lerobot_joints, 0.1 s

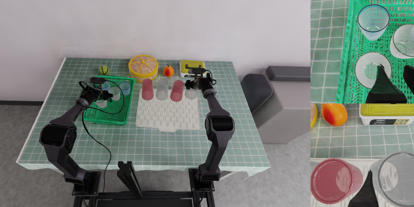R joints 0 111 -91 3 38 2, 518 -307 141, 62 -2 -78, -2 -100 1, 70. L joints -10 98 -72 21 34 -23, 449 255 132, 58 6 -81, -2 -100 -9, 34. Camera -147 -25 926, 56 -4 -83, -3 -100 3
{"right_j1.pos": 0.0, "right_j2.pos": 111.2, "right_j3.pos": -90.8, "right_j4.pos": 3.3, "right_j5.pos": 37.8, "right_j6.pos": 2.0, "right_grip.pos": 70, "left_j1.pos": -9.8, "left_j2.pos": 98.0, "left_j3.pos": -71.8, "left_j4.pos": 20.6, "left_j5.pos": 33.6, "left_j6.pos": -22.9, "left_grip.pos": 34}

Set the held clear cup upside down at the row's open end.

{"right_j1.pos": 0.0, "right_j2.pos": 111.6, "right_j3.pos": -89.5, "right_j4.pos": 3.7, "right_j5.pos": 36.7, "right_j6.pos": 3.3, "right_grip.pos": 53, "left_j1.pos": -9.9, "left_j2.pos": 100.3, "left_j3.pos": -70.9, "left_j4.pos": 22.6, "left_j5.pos": 30.6, "left_j6.pos": -25.3, "left_grip.pos": 34}
